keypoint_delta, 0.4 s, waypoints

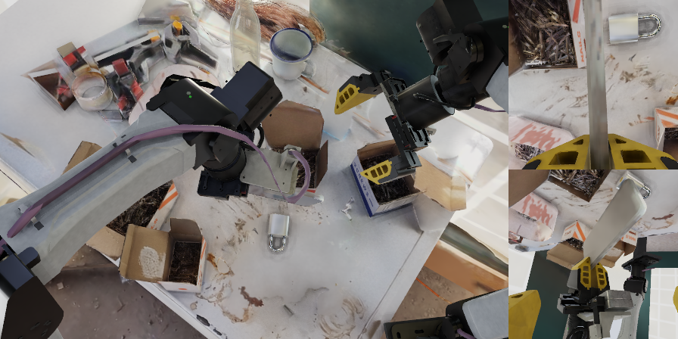R 146 565 313, -68 73 -9, 34 21 -91, 93. L -26 643 287, 15 98 14, -16 16 -97, 9. Camera 807, 0 90 43, 100 0 0

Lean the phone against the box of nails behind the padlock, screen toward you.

R500501500499498504502500495 L481542557562471428557487410
